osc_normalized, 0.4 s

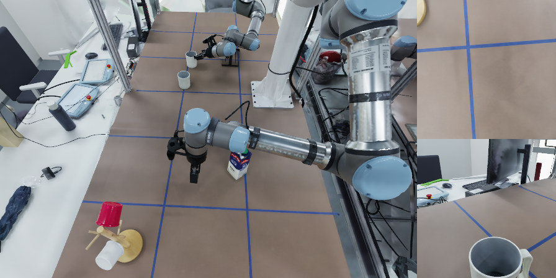R 509 -273 125, 71 -52 -48, -59 -81 0, 87. L 446 732 252, 4 3 -100, -7 -100 -4, 88. Camera 384 1125 1028, 2 -58 -81, -100 -4 0

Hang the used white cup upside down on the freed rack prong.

[0.001, 0.005, -0.001, 0.000, 0.000, 0.000, -1.00, 0.000, 0.000, 0.000, 0.000, 0.000, 0.000, -1.00]
